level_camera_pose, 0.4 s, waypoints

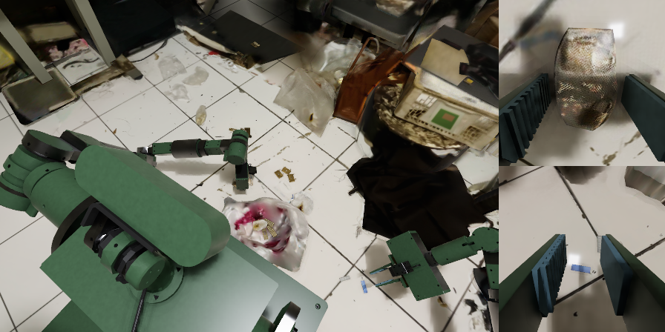R 367 836 145, -55 82 -14, -25 0 97, 28. L -25 961 525, 0 100 0, 5 0 -100, 57. Camera 974, 0 85 53, 100 0 0
R592709286445582486475500597028 L494740381500600500505500400057

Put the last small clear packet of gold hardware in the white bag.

L494741381501600500504500400027
